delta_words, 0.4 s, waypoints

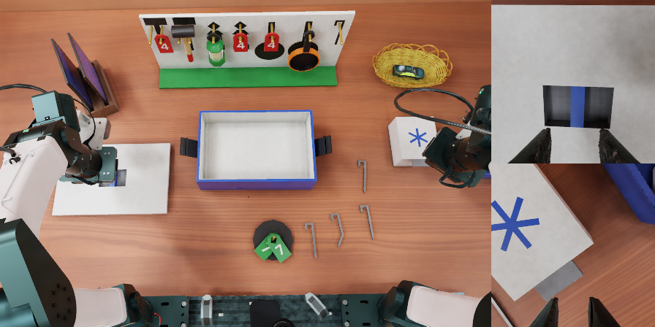R 378 694 234, 11 97 23, 79 6 -61, 23. L -309 726 226, -4 99 14, 100 4 3, 33. Camera 795, -1 95 32, 100 1 0

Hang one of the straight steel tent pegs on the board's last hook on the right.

R left 114 down 11 near 22 tipnear 1 ccw 27 open 2 L tipaway 0 close 1
